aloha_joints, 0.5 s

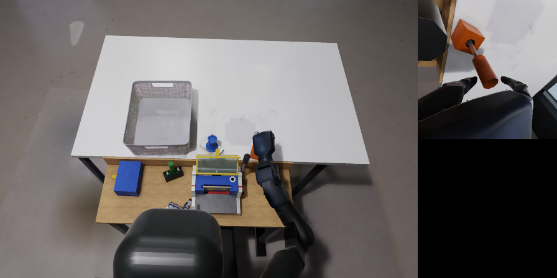R joints -37 -32 25 -2 -82 11 39, 568 -280 136, 50 -22 -84, 84 36 41, 36, tips -18 93 167, -19 147 180, -22 93 113, -40 97 114, -58 100 109. L joints 8 5 -27 -5 107 5 49, 320 14 81, 88 -37 -30, 15 -38 91, 25, tips -11 110 156, -12 160 164, 3 107 105, 22 112 108, 41 115 108. Camera 29 -47 1141, 48 -1 -88, 2 -100 2
[0.138, 0.095, -0.469, -0.082, 1.875, 0.079, 0.855, 0.32, -0.011, 0.110, 0.156, -0.012, 0.160, 0.164, 0.003, 0.107, 0.105, 0.022, 0.112, 0.108, 0.041, 0.115, 0.108, -0.646, -0.560, 0.430, -0.042, -1.437, 0.195, 0.681, 0.47, -0.018, 0.093, 0.167, -0.019, 0.147, 0.180, -0.022, 0.093, 0.113, -0.040, 0.097, 0.114, -0.058, 0.100, 0.109]

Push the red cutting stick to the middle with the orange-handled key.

[0.138, 0.095, -0.469, -0.082, 1.875, 0.079, 0.855, 0.40, -0.011, 0.111, 0.155, -0.012, 0.159, 0.164, 0.003, 0.107, 0.105, 0.022, 0.112, 0.108, 0.041, 0.115, 0.108, -0.636, -0.531, 0.403, -0.037, -1.457, 0.176, 0.684, 0.30, -0.018, 0.095, 0.166, -0.019, 0.141, 0.179, -0.022, 0.093, 0.113, -0.040, 0.097, 0.114, -0.058, 0.100, 0.109]
